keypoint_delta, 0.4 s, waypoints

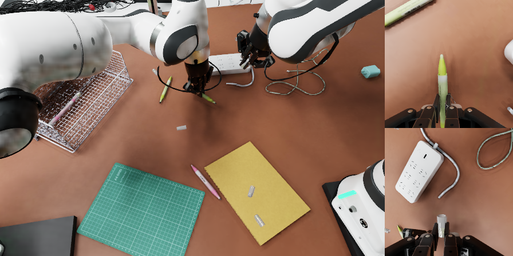R 148 543 570, -22 95 22, 65 31 -69, 13. L 12 678 571, 9 100 -1, 66 -5 75, 12. Camera 716, -2 85 53, 100 3 0

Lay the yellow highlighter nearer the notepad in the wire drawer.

R480496496508504492491496510 L466445520520495458528496486
